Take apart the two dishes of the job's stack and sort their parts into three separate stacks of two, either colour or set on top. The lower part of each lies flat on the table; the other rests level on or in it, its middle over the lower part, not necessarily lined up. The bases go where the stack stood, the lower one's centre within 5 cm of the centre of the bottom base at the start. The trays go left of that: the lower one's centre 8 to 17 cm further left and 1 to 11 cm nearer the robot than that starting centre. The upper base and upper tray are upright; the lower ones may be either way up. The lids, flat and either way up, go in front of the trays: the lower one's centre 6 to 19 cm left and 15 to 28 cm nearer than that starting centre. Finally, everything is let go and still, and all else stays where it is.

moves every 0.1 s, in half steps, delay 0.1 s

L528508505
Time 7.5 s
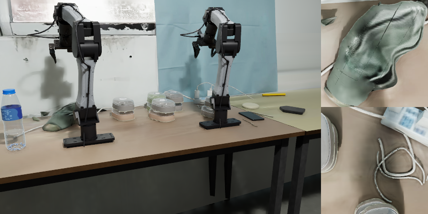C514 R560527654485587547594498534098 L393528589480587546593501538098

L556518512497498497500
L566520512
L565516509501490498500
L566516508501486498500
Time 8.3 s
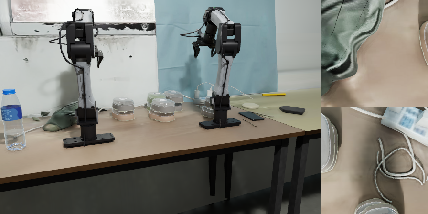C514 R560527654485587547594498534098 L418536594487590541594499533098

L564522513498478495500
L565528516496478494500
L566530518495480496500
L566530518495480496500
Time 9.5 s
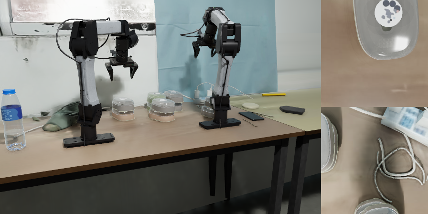C514 R560527654485587547594498534098 L458550601492596528590495544098

L579512528501484492500
L584514528502486490500
L584516526500486489500
L585516524500488489500
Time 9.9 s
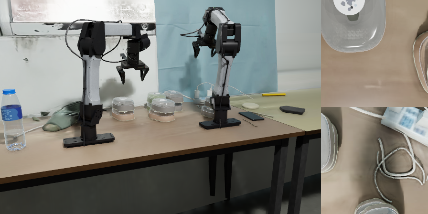C514 R560527654485587547594498534098 L471554604493596526588494547098

L587516525500488489500
L588516523500490489500
L588518523500490489500
L588520523500490489500
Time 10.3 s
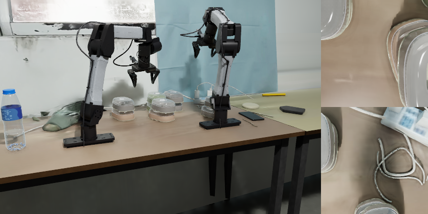C514 R560527654485587547594498534098 L484559607495597524586492550098

L582520521500490489500
L562514517501492492500
L549514513501492492500
L540514512503494493500
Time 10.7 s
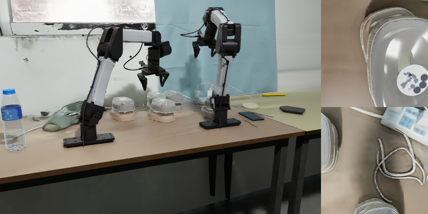C514 R560527654485587547594498534098 L494563610497597523585491552098

L539518511502496494500
L533518509
L530516510
L527510509
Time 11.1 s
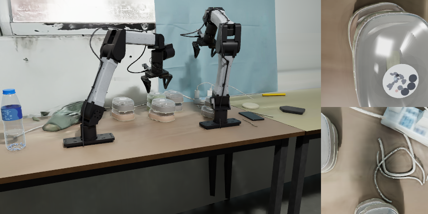C514 R560527654485587547594498534098 L497566610497597522584490553098

L527508509502496496500
L527508509
L527510509
L523508507
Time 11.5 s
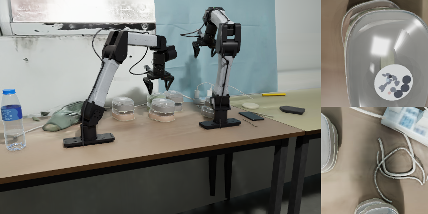C514 R560527654485587547594498534098 L500568611497597522584490554098

L519504508
L517498507
L515496506
L515498506
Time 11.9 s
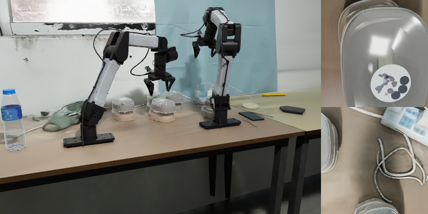C514 R560527654485587547594498534098 L500569611497597522584490554098

L513500505
L511500505
L506500502
hold
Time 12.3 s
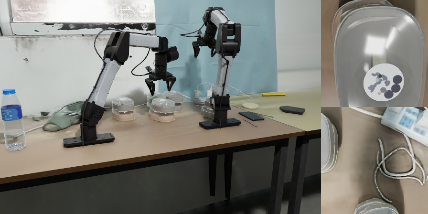C514 R560527654485587547594498534098 L502569612498597523583489554098

hold
hold
hold
hold
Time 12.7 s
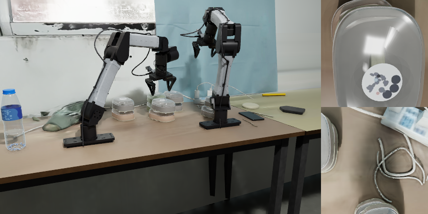C514 R560527654485587547594498534098 L502569612498597523583488554098

hold
hold
hold
hold
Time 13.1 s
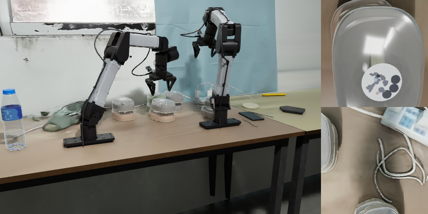C514 R560527654485587547594498534098 L502569612499597523583488554098

hold
hold
hold
hold
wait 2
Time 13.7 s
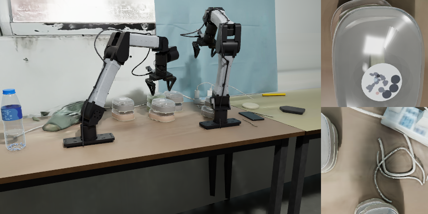C514 R560527654485587547594498534098 L502569612499597523583488554098

hold
hold
hold
hold
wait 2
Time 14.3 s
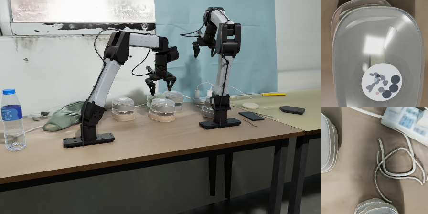C514 R560527654485587547594498534098 L502569612499597523583488554098

hold
hold
hold
hold
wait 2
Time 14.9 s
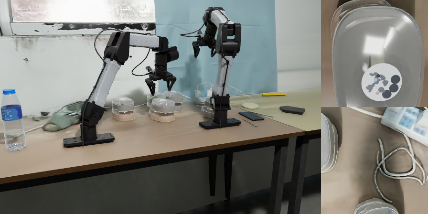C514 R560527654485587547594498534098 L502569612499597523583488554098

hold
hold
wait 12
L506502502
L511504505497502501500
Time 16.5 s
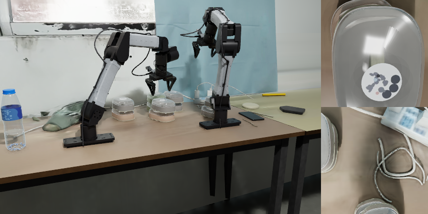C514 R560527654485587547594498534098 L502569612499597523583488554098

L513506505
L512510503494504504500
L507508499494504504500
L503504497
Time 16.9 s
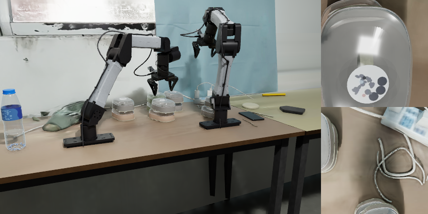C514 R560527654485587547594498534098 L505569614499597523583488554098

L500502496
L498500495
L496502494
L496504494
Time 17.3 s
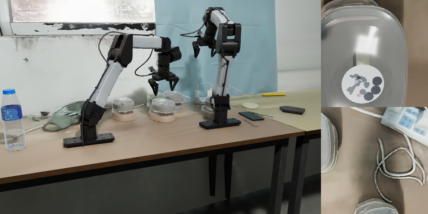C514 R560527654485587547594498534098 L506569614499597522583488554098

L498504495
L497504497
hold
hold
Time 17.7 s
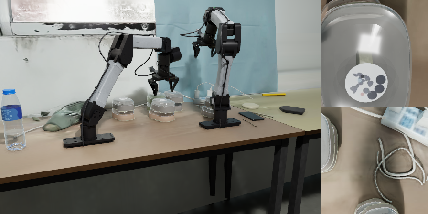C514 R560527654485587547594498534098 L505570614499598522584489553098

hold
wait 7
L497516497496498505500
L496532494493498508500
L497542497492498510500
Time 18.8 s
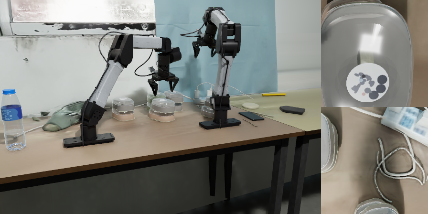C514 R560527654485587547594498534098 L505571613497598520584491553098

L499544497492498510500
L499542497492498510500
L499542497493498508500
L500536500495498507500
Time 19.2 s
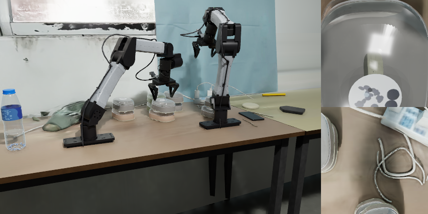C514 R560527654485587547594498534098 L505578613492599515585499553098

L500532500496498505500
L500526500496498505500
L500522500
L502516501
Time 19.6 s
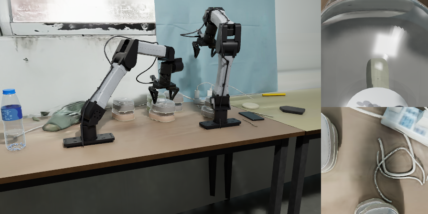C514 R560527654485587547594498534098 L504582612490599513585502553098

L502508501
L502506501
L502506501
L502506501499500502495
L502506501499500502495
L502504501500498500492
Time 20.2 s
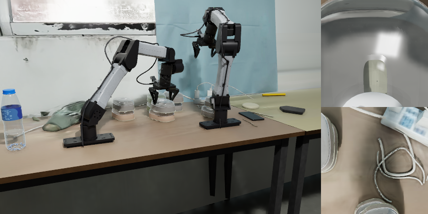C514 R560527654485587547594498534098 L504583612489599512585503553094

L503500503503498499492
L501500503500498500495
L499500502500498500495
L503486503503500497506
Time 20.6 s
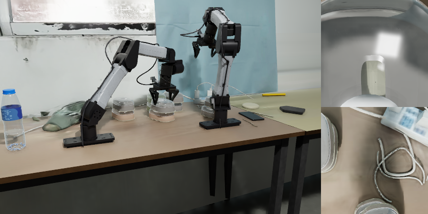C514 R560527654485587547594498534098 L504583612489599512585503553094

L504470506507500494500
L506458507510500491500
L508446507511498489500
L506436507514498486500
L507424509517500485500
L504414506518500483500
L504404506518500482500
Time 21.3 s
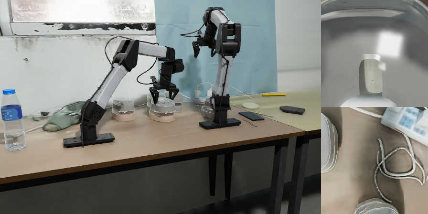C514 R560527654485587547594498534098 L505581613491599514584501554094

L503406477518502483500
L503412450514504486500
L501432423511508489500
L498452415507510492500
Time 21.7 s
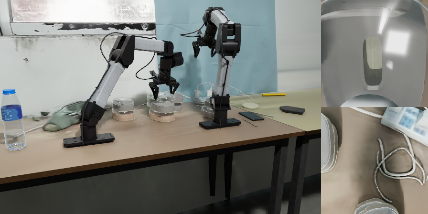C514 R560527654485587547594498534098 L506573606496598518586495551094

L494468415506512496500
L493474417506512496500
L493474417507514494500
L492472419507516494500
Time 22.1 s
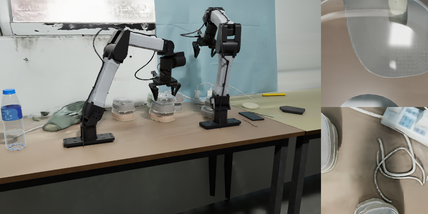C514 R560527654485587547594498534098 L506573591496598517590496543094

L491472421505516493500
L493476422505518493500
L493480422504518495500
L495482418504518495500
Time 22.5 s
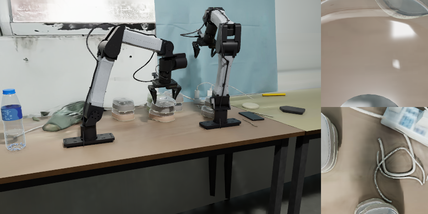C514 R560527654485587547594498534098 L506574576497599517594497533094

L495484418505518493500
L493484422505518493500
L492494425503516493500
L494508431503514493500
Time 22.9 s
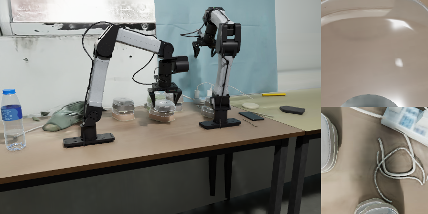C514 R560527654485587547594498534098 L506575562499599517598498521094

L493516432502514494500
L491534449502512496500
L493546465502510494500
L490550477502510494500
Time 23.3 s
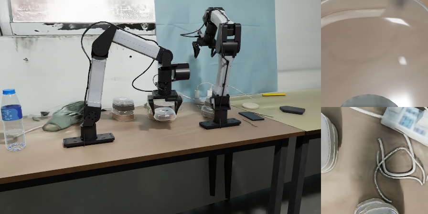C514 R560527654485587547594498534098 L507584552500599517599498512094

L491548485502506496500
L491542494
L492536499
L489534500501502503500
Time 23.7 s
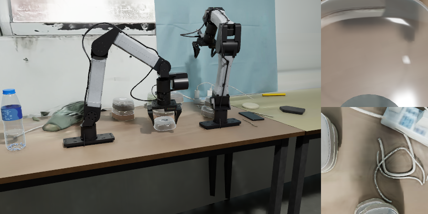C514 R560527654485587547594498534098 L507592550503598517599495510094

L491530501500502506500
L493526501500502506500
L496522500500502506500
L496516500
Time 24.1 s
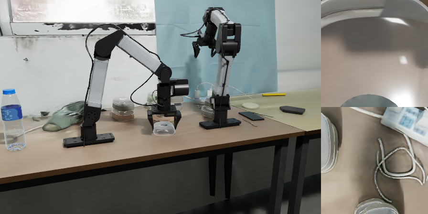C514 R560527654485587547594498534098 L506598550499599516599499510094

L496514500
L497512501501502503500
L496510500
L496510500
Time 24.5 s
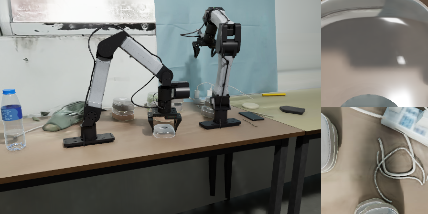C514 R560527654485587547594498534098 L506600550497599516599502510094

L497506501
L498502504
L495502502
L493502501
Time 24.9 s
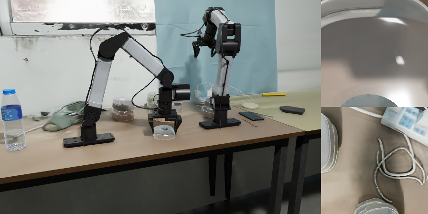C514 R560527654485587547594498534098 L506601550497599516599502510094

L493500501
L495500502
L495500502
L495498502
L497498501
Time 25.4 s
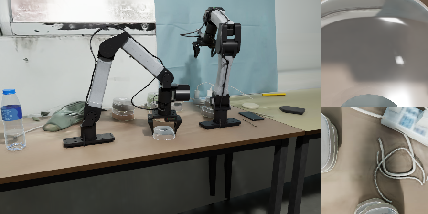C514 R560527654485587547594498534098 L505602550496599516599502510094

L501494503
L503494503
L503494503
L501494503
L502494501
L502494501500502500514
L502494501500502500505
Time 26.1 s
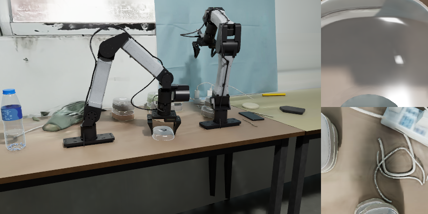C514 R560527654485587547594498534098 L505602550496599516600503510094

L502494501
L504494502
L504494502
L504494502
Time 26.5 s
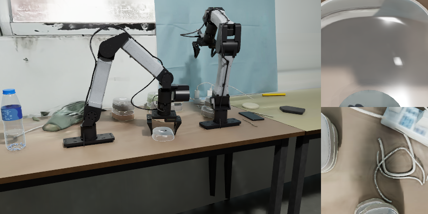C514 R560527654485587547594498534098 L505602550496599517600502509098

L504486502500500496500
L504476500500500494500
L504464500501500492500
L502458501502498490500
L502450501501498487500
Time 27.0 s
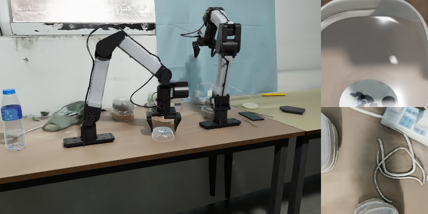C514 R560527654485587547594498534098 L505597550500598517600498509098

L502444501502498486500
L502430512502496490500
L504420523500494494500
L514432551500488494495
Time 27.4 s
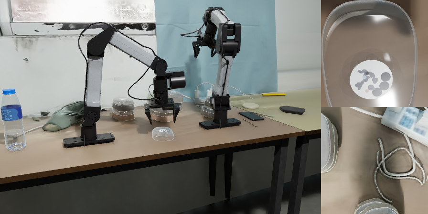C514 R560527654485587547594498534098 L504586550505598518599494509098

L515450573500484494495
L512466583502484496492
L507486552499490502492
L508500555498490504492
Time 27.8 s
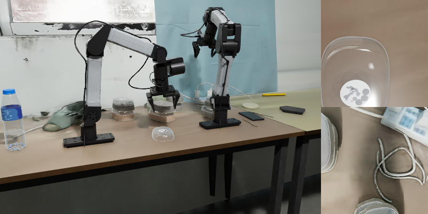C514 R560527654485587547594498534098 L507576562509597521597487518087

L506508565496486505492
L506506585497480503492
L506508559496486505492
L507508557497486503492
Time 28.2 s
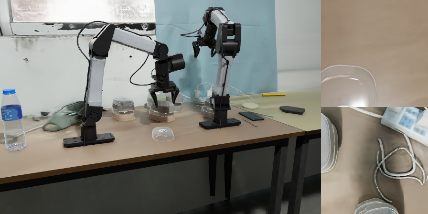C514 R560527654485587547594498534098 L507574574507597522595486527075

L508508566497484503492
L508508585497478503492
L506514561496486505492
L506514559497486503492
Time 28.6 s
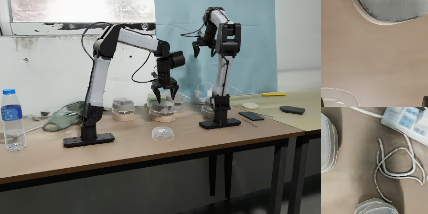C514 R560527654485587547594498534098 L508573585506597524592485536063

L508510566497484503492
L508508585497478503492
L505514562495484502494
L505518562495484502500
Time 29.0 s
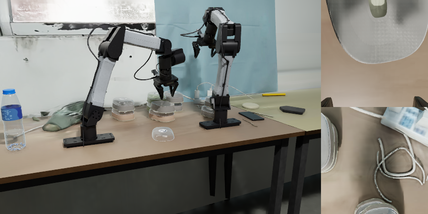C514 R560527654485587547594498534098 L509571596505597525589485543052

L505516567495484502500
L508516577497482501500
L505522562495486502500
L504530549494490504500
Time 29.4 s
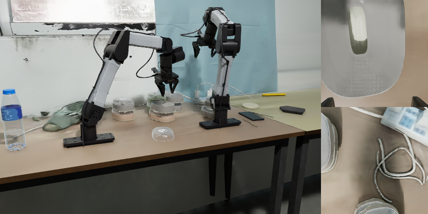C514 R560527654485587547594498534098 L510569606504597525585484549052

L504536543495492502500
L503538540494494504500
L500540532494494504500
L501538529494496504500
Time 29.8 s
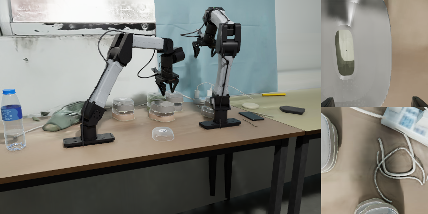C514 R560527654485587547594498534098 L511570612503597526584483552052

L501536524494496504500
L501534524494498504500
L500536522494498504500
L500538522494498504500
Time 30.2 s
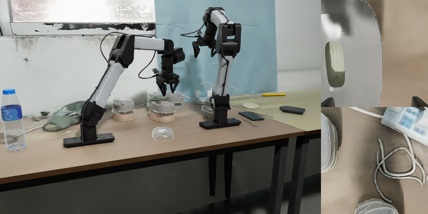C514 R560527654485587547594498534098 L511571615503596526583483553052

L500536517494498504500
L497534512491498505500
L498532510492498503500
L499530508494498504500
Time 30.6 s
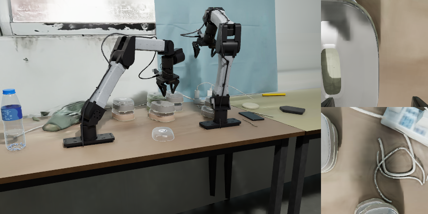C514 R560527654485587547594498534098 L511572616503596526583483553052

L498532506492498503500
L498532506492498503500
L498528504494498504500
L500516500
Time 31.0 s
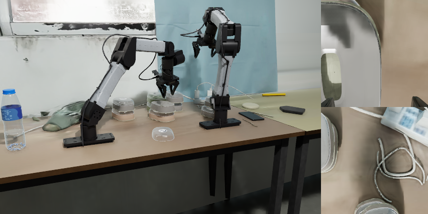C514 R560527654485587547594498534098 L511575617501597524583486554052

L504504500
L504498500
hold
hold
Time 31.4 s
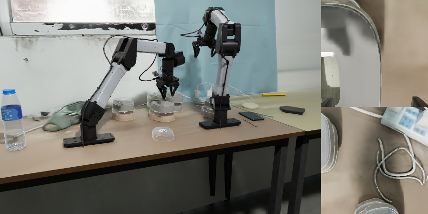C514 R560527654485587547594498534098 L511576618501597524583486554052

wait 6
L496516494494502504500
L491532490490502509500
L492542493490502509500
L497542497493502508500
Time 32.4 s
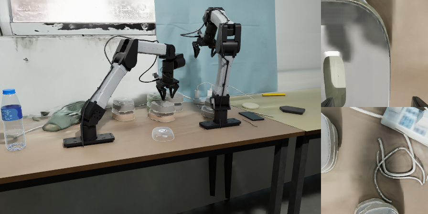C514 R560527654485587547594498534098 L510580616497598520583491555052

L499538497493502506500
L497538497493502508500
L496536498495502507500
L500530500496502505500
